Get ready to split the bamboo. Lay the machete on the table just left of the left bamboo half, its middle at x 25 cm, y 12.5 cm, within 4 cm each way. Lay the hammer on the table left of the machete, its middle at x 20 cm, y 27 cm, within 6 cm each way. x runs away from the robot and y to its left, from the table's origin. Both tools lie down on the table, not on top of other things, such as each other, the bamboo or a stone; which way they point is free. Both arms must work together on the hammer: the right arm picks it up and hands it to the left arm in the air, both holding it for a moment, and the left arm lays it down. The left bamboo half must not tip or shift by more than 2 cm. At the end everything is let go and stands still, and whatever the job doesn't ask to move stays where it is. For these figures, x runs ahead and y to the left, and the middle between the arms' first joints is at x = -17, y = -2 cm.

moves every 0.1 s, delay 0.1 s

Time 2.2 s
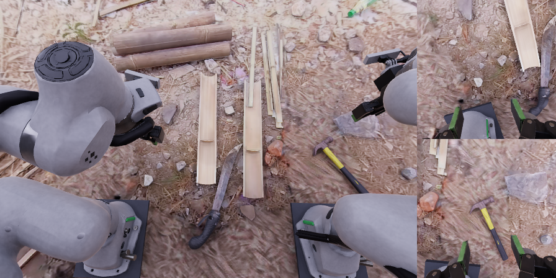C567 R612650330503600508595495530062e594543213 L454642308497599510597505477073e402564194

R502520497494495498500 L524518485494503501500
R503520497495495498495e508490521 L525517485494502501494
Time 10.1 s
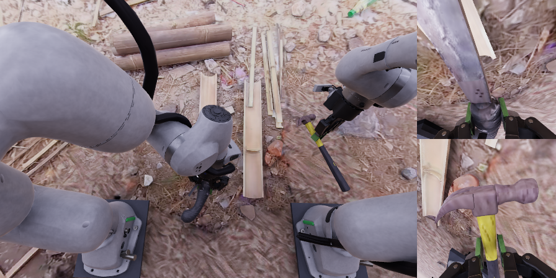C567 R588683328462586467579549537025e595535275 L491693288490594467595499470039e435536276

R467492516497504514490 L488499531500499501490
R467492515496504514490 L488499530
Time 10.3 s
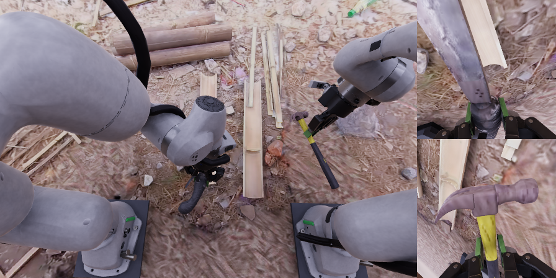C567 R579682332451580466574559532025e594537280 L487693295490594468596500471039e434537279

R467492515496504514490 L488499532500498500490
R466492515496504514490 L487500531
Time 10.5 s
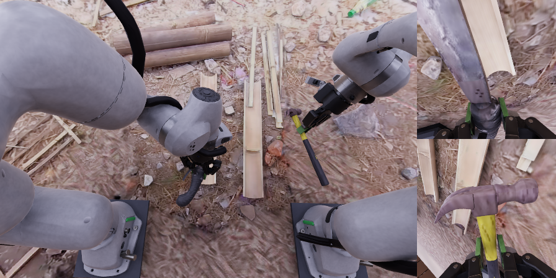C567 R574681334445576465570565529025e593538283 L486693300491594467596500472039e433537281

R467491515496504514490 L487500530500499500490
R467491515496504514490 L488500531
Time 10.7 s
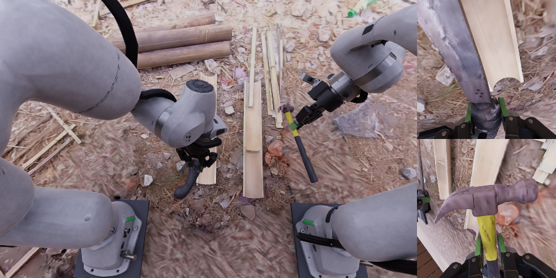C567 R567680337437569465564572526025e592540288 L483693306491594468596499473039e431538283

R467491516497504514490 L488499532499499501490
R467491514497504514490 L487499532500498501490
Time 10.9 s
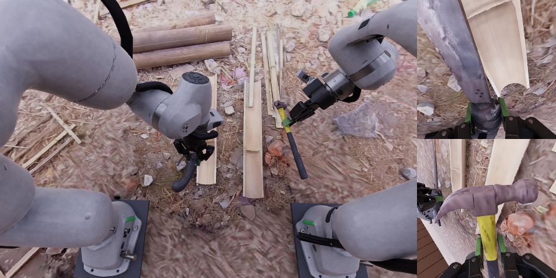C567 R561679340429562465558578522025e592542292 L480694313492594467597499474039e430539286

R467491515496504514490 L487499532
R468491515496504514490 L487500531500499500490
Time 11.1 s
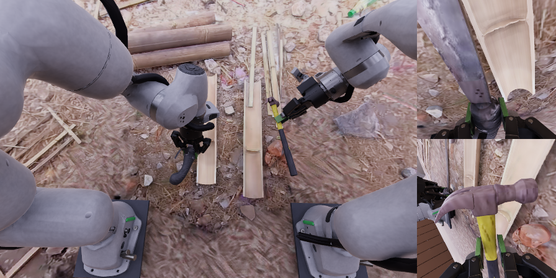C567 R554677343423554466551584518025e591544296 L477694319492594467597500475039e429540289

R468491516496504514490 L487500531
R468490515496504514490 L487501532500499501490
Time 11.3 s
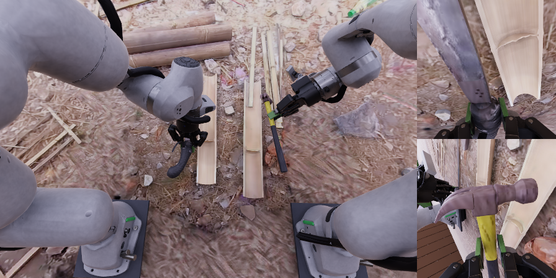C567 R547677346417546467543589515025e591547301 L475694325493594467597499476039e427541292

R467489515496503514490 L487502531
R467490515496504514490 L488507529
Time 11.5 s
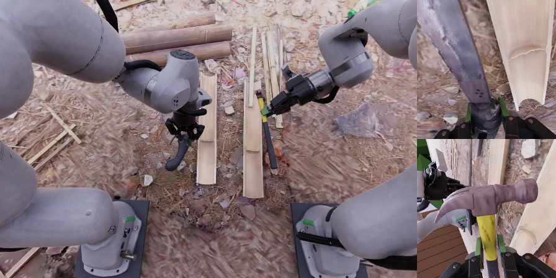C567 R539675350412534468533594510025e590551306 L471695333492594467597500477039e426543297

R468490515496504514490 L489512527
R469490515497504514490 L491516522
